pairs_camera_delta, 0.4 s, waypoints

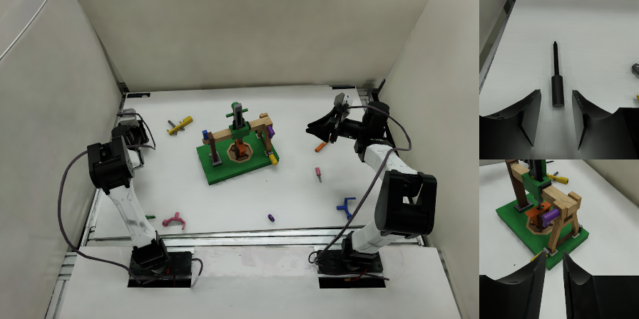R 233 -105 913, -92 -27 29, 38 -79 47, 18. L -425 -123 1167, -16 -67 72, 99 -16 7, 36. Camera 964, -3 -53 -85

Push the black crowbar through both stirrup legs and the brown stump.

R: position x=-1 y=+1 z=+2 rotation rx=-0.3 ry=+0.0 rz=+0.0 | L: position x=-1 y=-3 z=+26 rotation rx=-0.4 ry=-1.3 rz=-2.4 grip=-1
